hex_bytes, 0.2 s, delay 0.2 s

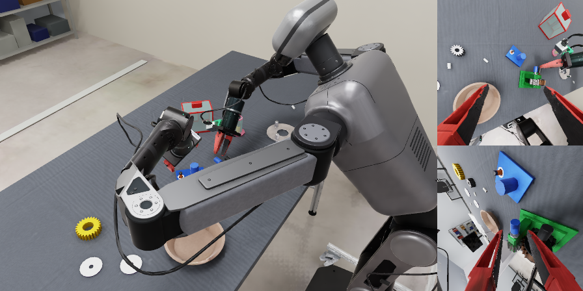R 8 790 957, -32 74 -59, 60 64 48, 41. L -101 657 769, -3 86 52, 66 -37 65, 90. Camera 906, 0 63 78, 100 0 0

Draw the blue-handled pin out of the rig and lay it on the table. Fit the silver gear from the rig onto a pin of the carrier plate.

7FC7FC7FF8017FF80E8957279AABCD5F7556828000
